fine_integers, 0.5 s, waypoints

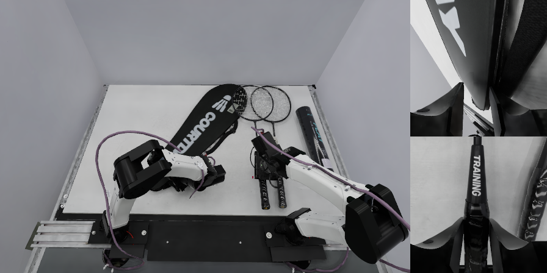R 203 -213 59, 42 -1 -91, 1 -100 1, 26. L 211 153 30, 53 58 -62, -46 -42 -78, 31. Camera -163 -7 854, 57 1 -82, 1 -100 -1
20263,-21349,5899,30591,166,6767,2634,21064,15301,2979,-20912,8818,-3625,3103

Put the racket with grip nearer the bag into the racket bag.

20256,-21363,5896,30578,165,6754,0,26842,10285,5005,-20153,10226,-5193,2358
